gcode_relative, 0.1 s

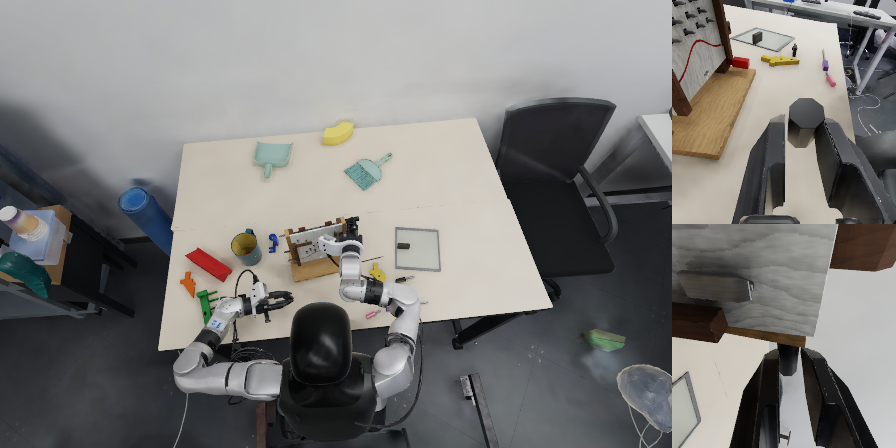R 418 -73 203, 96 -8 -26, 27 4 96, 14. L 234 115 102, 25 -94 -22, -96 -27 10, 18. Camera -85 -32 1110, 48 0 -88, -3 -100 -2

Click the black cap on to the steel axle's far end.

T1 G91 G1 X0.0 Y0.0 Z0.0 A0.0 B0.0 C0.0 S0.0
T2 G91 G1 X6.6 Y8.2 Z10.6 A-3.8 B0.1 C0.9 S0.0
